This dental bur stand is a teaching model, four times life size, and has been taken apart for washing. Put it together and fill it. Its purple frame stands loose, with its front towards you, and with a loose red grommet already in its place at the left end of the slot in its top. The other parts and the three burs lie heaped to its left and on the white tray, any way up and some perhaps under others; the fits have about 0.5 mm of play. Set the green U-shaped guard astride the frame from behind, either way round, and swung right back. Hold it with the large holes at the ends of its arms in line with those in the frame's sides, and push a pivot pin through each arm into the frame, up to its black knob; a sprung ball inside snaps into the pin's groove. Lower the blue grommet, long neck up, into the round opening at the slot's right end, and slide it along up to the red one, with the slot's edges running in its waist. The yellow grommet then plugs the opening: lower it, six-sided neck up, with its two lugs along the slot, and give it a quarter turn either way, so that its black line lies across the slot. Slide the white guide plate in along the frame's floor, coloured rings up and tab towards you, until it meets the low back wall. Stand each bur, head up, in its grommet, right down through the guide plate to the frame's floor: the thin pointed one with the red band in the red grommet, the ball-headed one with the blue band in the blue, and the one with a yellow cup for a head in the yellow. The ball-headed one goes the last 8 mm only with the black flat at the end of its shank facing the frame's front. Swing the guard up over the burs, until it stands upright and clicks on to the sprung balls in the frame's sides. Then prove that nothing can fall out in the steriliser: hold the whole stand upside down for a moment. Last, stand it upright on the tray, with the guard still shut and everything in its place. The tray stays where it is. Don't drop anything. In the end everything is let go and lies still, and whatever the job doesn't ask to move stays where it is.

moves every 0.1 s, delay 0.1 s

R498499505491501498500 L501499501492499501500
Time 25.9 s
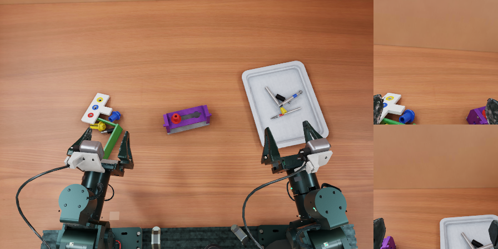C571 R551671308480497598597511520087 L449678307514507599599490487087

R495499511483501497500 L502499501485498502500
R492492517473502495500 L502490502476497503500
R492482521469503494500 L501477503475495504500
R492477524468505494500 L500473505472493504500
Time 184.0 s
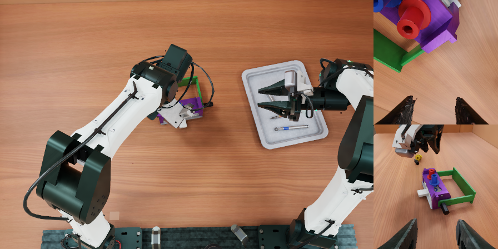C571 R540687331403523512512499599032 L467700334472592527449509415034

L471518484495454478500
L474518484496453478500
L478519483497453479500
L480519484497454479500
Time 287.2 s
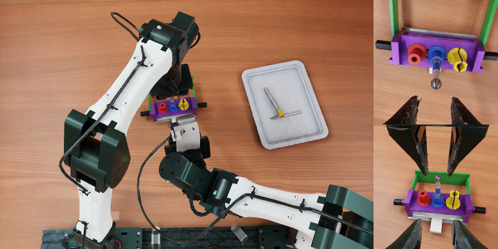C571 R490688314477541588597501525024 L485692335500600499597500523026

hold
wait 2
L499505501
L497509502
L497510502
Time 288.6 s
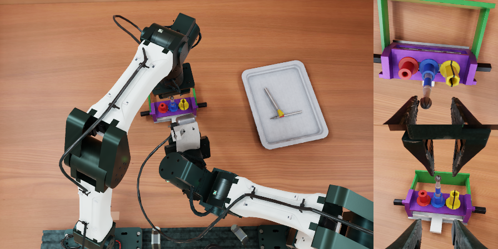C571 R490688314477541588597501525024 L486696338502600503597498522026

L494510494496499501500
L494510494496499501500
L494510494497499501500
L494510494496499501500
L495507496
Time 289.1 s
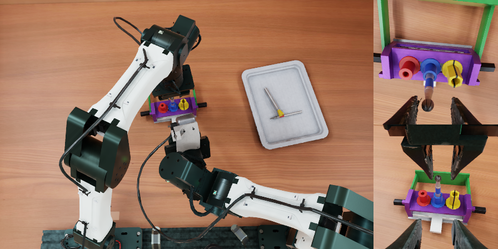C571 R490688314477541588597501525024 L486697337501600502597499522026

L497503498
L499503497
L500502497
L500501498
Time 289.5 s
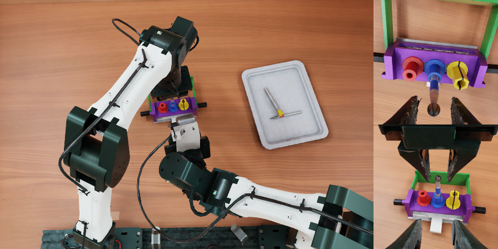C571 R490688314477541588597501525024 L485698337501600501597499523026

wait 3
L500500500500501500495
L500500500500500500495
L500500500500500500495
L500500500500500500495
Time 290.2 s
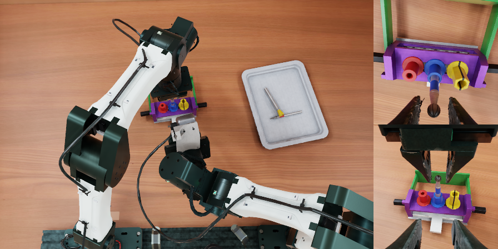C571 R490688314477541588597501525024 L485698337501600501597499523021

L500500500500500500495
L500500500500500500495
L500500500500500500495
L500500500500500500495
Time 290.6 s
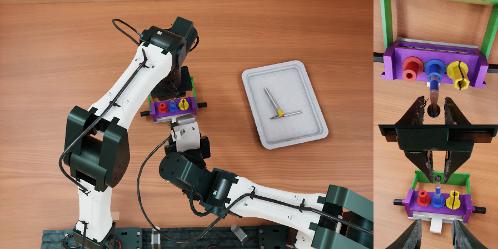C571 R490688314477541588597501525024 L485698337501600501597499523014

L500500500500500500495
L500500500500500500495
L500500500500500500495
L500500500500500500495
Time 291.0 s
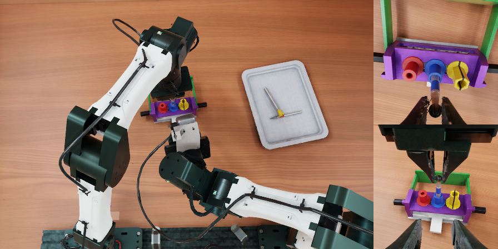C571 R490688314477541588597501525024 L485698337501600501597499523010

L500500500500500500495
L500500500500500500508
hold
hold
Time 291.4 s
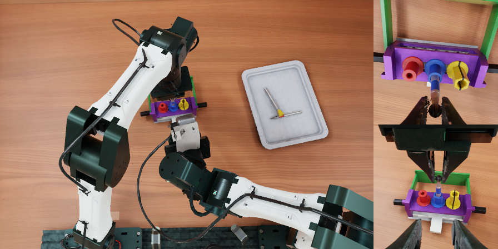C571 R490688314477541588597501525024 L485698337501600501597499523010

hold
L500499500
L500497500
L500497501500485500500
L501497501501470500500
L501497501501457499500
L501497501500450499500
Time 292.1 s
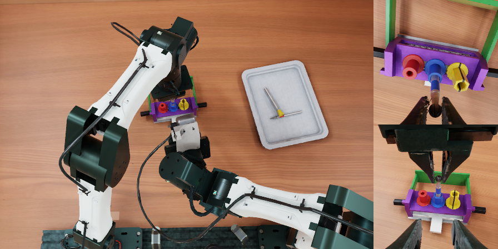C571 R490688314477541588597501525024 L485698337500600500593499536010

L501499501500462499500
L501500501501476500500
L501500501501487500500
L500500500500492500500
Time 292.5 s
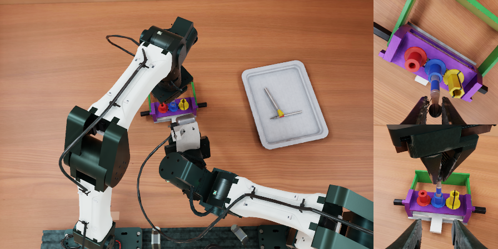C571 R490688314477541588597501525024 L484698337500600501577499564010

L500500499500495500500
L501500499500497500500
hold
hold
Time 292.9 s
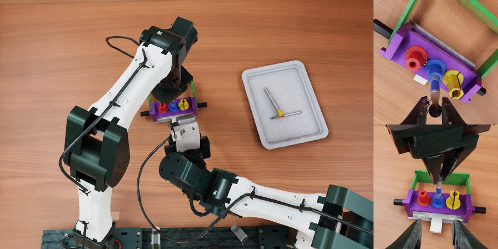C571 R490688314477541588597501525024 L484698337500600501574499567010

L500500499500499500517
L500500499500499500517
L501499500500500500510
L501498501
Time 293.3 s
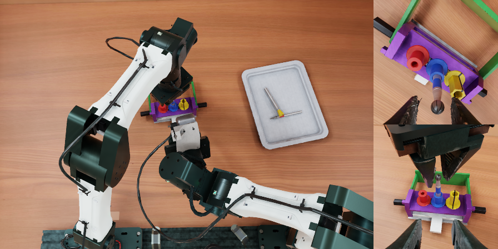C571 R490688314477541588597501525024 L484698336500600500573500568026

L501498501
L501498502
L501498501
L501498501
L501498502
L501498502
L501498502
L501498502
L501498502
L501498502
L501499502
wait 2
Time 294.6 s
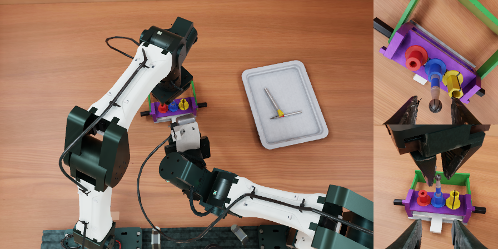C571 R490688314477541588597501525024 L484698337500600501573499569027

hold
L502500500
L503500499
L503501499500504500500
L502501499500508500500
L501501499500508500500
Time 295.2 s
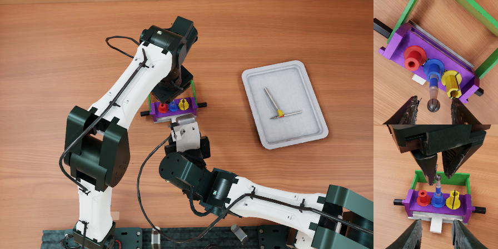C571 R490688314477541588597501525024 L484698337500600501573499568027

L501501498500506500500
L501501498500504501500
L501501498
L501501498
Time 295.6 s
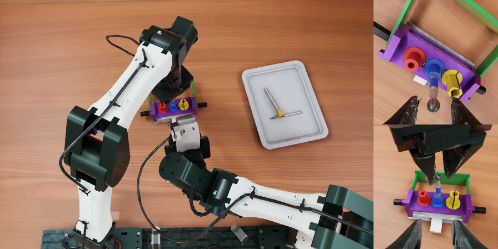C571 R490688314477541588597501525024 L485698337500600501576499564027

L501501498
L500501498
L500501498
hold
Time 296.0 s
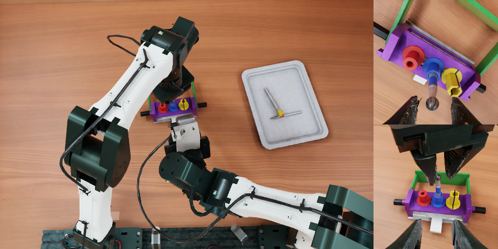C571 R490688314477541588597501525024 L485698337500600501577499563027

L499501499
L499501499
L498501499
L498501499
L499501499
L499501499
L498501499
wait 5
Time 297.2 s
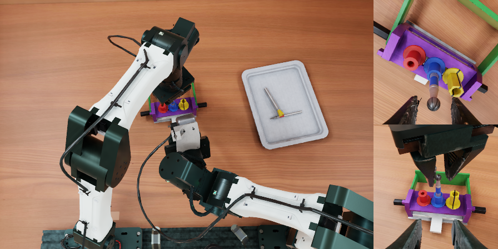C571 R490688314477541588597501525024 L485698337500600500578500563027

L500500500500499499495
L500499501500499499495
L500499501500500499495
L501499501500500499495
L502499501500500499495
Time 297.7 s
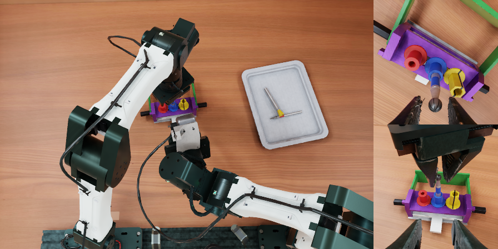C571 R490688314477541588597501525024 L485698336500600500578500563020

L502499501500500499495
L502499501500500499495
L501498501500500499495
L501499501500500499495
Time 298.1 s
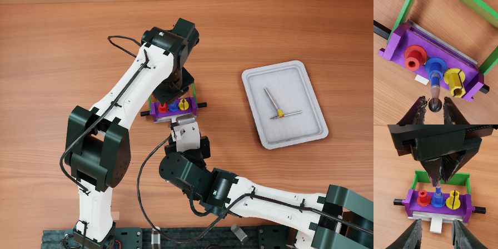C571 R490688314477541588597501525024 L485698336500600500578500563013

L501499501500500500495
L501499501500500500495
L501499501501500500495
L502499502501500499495
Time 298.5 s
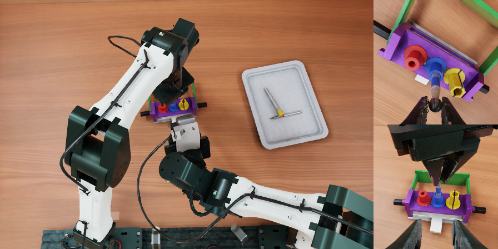C571 R490688314477541588597501525024 L485698336500600500578500563010

L501499501500500500508
hold
L501499502
L501499502
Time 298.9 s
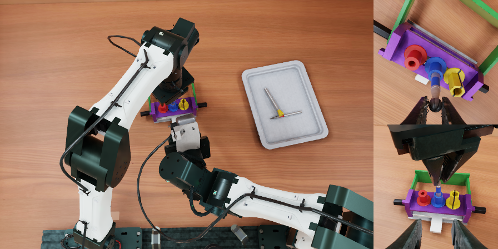C571 R490688314477541588597501525024 L485698336500600500578500563010

hold
hold
hold
L500499501
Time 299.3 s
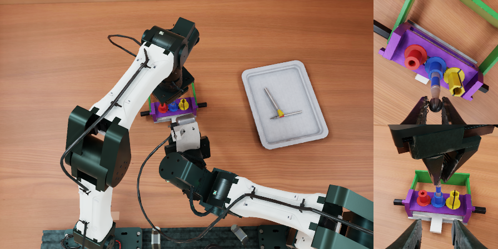C571 R490688314477541588597501525024 L485698336500600500578500563010

L500497501
L500498500501477499500
L500498500501455499500
L500498500500436499500
L500498500500426499500
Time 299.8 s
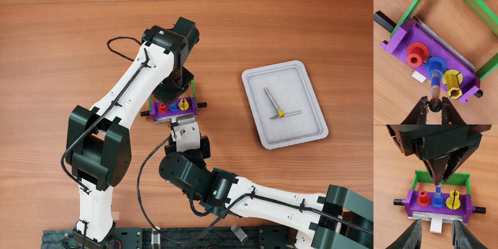C571 R490688314477541588597501525024 L485698336499600500562501578010

L500499500501444499500
L500501499500465499500
L499502499500482500500
L499502499500490500500
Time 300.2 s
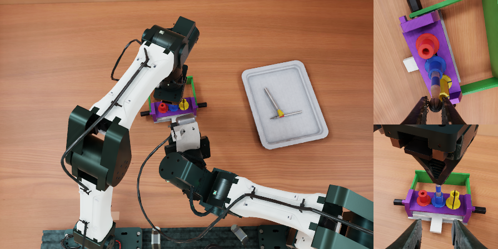C571 R490688314477541588597501525024 L485698336500600500517500598010

L499502499500494500500
L499502499500496500500
L499502499500497500500
L500502498
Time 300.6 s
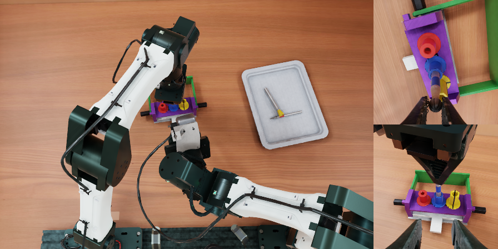C571 R490688314477541588597501525024 L485698336500600500512500599010

L500502498
L499502498
L499502498
L499501498
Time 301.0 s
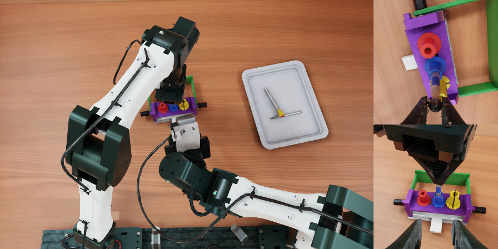C571 R490688314477541588597501525024 L485698336500600500510500599010

hold
L499500498
hold
hold
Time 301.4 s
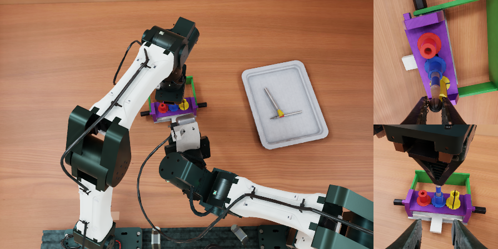C571 R490688314477541588597501525024 L485698336500600500510500599010

hold
hold
L499500499500500500518
L499500499500500500518
L500498500500500500510
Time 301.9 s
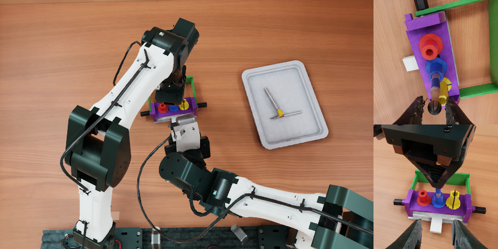C571 R490688314477541588597501525024 L484699336499600500510500599022

L501496502
L501496502
L501496502
L501496502
L501496502
L501496503
L501497503
L501498502
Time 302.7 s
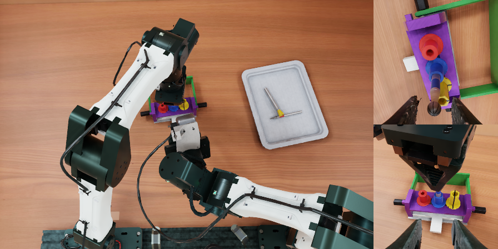C571 R490688314477541588597501525024 L484698336500600500510500599027

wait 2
L498499500
L497499500
L497499499
L497499499
L497499499
L497499499
L497499499
L497499499
L498499499
L498499498
L499500498
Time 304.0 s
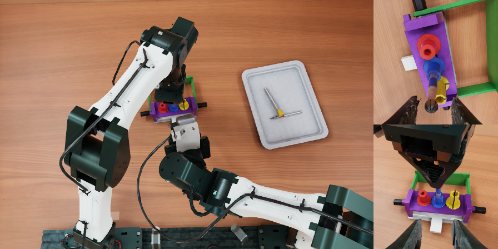C571 R490688314477541588597501525024 L484698336500600501510499600027

L499501498
L499502498
L499503498
L499503498
L499502498
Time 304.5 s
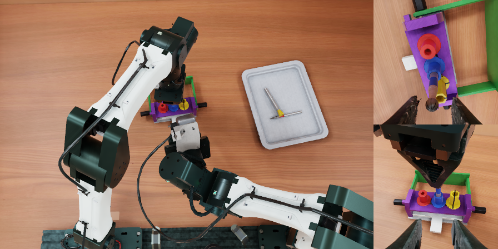C571 R490688314477541588597501525024 L484698336500600501510499599027

hold
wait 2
L500500500500500500495
L500500500500500500495
L500500500500500500495
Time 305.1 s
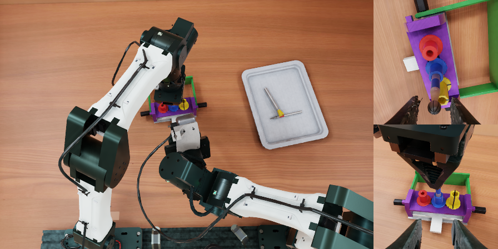C571 R490688314477541588597501525024 L484698336500600500510500599024

L500500500500500500495
L500500500500500500495
L500500500500500500495
L500500500500500500495
